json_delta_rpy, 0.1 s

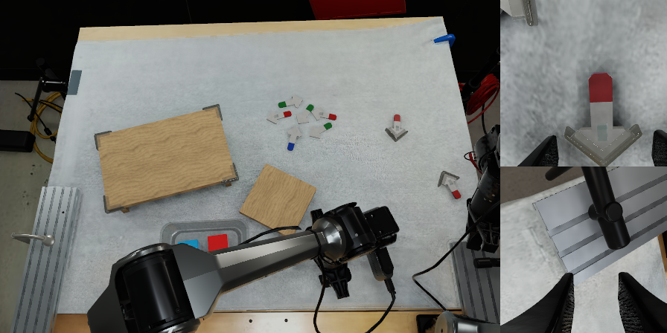R 168 -341 70, -45 0 -89, -84 33 43, 29. L 141 -75 18, 0 -1 -100, -97 -24 0, 59. Camera 18 48 837, 36 2 -93, -1 -100 -2

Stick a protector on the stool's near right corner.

{"left": {"grip": 0.56}}
